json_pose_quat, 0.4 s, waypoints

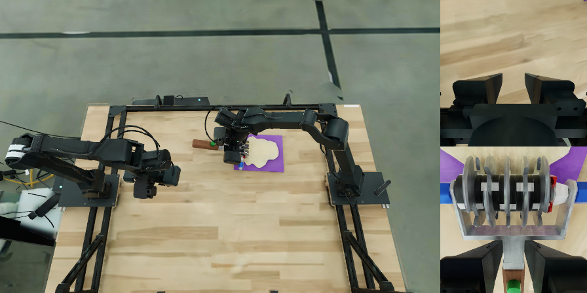R 169 -17 54, 3 33 -94, -100 6 -1, 24. L 2 208 151, 0 -26 -97, -16 -95 26, 33. Camera -291 4 1042, 43 1 -91, -1 -100 -1
{"right": {"position": [0.169, -0.017, 0.054], "rotation": [0.124, -0.676, 0.718, 0.113], "gripper": 0.024}, "left": {"position": [0.002, 0.208, 0.151], "rotation": [0.130, 0.988, -0.080, 0.012], "gripper": 0.033}}

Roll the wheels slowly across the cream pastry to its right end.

{"right": {"position": [0.168, -0.035, 0.052], "rotation": [0.120, -0.675, 0.720, 0.111], "gripper": 0.000}, "left": {"position": [0.002, 0.208, 0.152], "rotation": [0.131, 0.988, -0.080, 0.012]}}
